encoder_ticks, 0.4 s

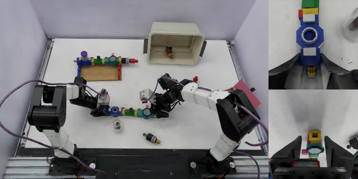R joints 34 98 58 -33 -24 -49, 252 -78 42, 1 50 -87, -100 4 1, 55. L joints -2 102 46 -33 59 87, 262 167 24, -3 -86 -51, -100 3 1, 30. Camera -184 49 954, 52 -1 -85, -1 -100 1
2436,3159,2711,1673,1777,1487,55,2021,3210,2577,1678,2720,3041,30

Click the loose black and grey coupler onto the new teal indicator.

2523,2958,2636,1685,1821,1696,55,2019,3210,2577,1674,2724,3049,0
